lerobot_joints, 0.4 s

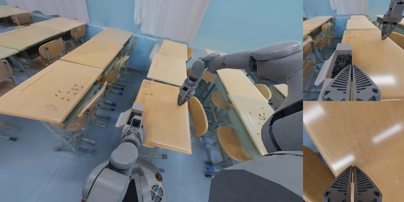R joints 49 -55 -137 -62 4 32 52, 521 -451 15, 0 0 -100, 81 58 0, 5. L joints 82 1 44 -138 16 58 10, 379 -104 55, 73 -34 -60, -43 -90 0, 2. Base. Head -18 48. Camera 53 8 613, 63 -29 -72, -26 -95 17
{"right_j1.pos": 49.0, "right_j2.pos": -54.9, "right_j3.pos": -137.0, "right_j4.pos": -61.7, "right_j5.pos": 3.8, "right_j6.pos": 31.9, "right_j7.pos": 52.1, "right_grip.pos": 4, "left_j1.pos": 81.8, "left_j2.pos": 1.0, "left_j3.pos": 44.1, "left_j4.pos": -138.4, "left_j5.pos": 16.3, "left_j6.pos": 58.5, "left_j7.pos": 10.0, "left_grip.pos": 2, "forward.pos": 0.0, "left.pos": 0.0, "turn_left.pos": 0.0, "pan.pos": -17.8, "tilt.pos": 47.9}

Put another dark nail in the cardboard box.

{"right_j1.pos": 49.3, "right_j2.pos": -55.1, "right_j3.pos": -137.0, "right_j4.pos": -62.5, "right_j5.pos": 3.8, "right_j6.pos": 31.7, "right_j7.pos": 52.2, "right_grip.pos": 0, "left_j1.pos": 81.8, "left_j2.pos": 1.0, "left_j3.pos": 44.1, "left_j4.pos": -138.4, "left_j5.pos": 16.3, "left_j6.pos": 58.5, "left_j7.pos": 10.0, "left_grip.pos": 0, "forward.pos": 0.0, "left.pos": 0.0, "turn_left.pos": 0.0, "pan.pos": -17.8, "tilt.pos": 47.8}
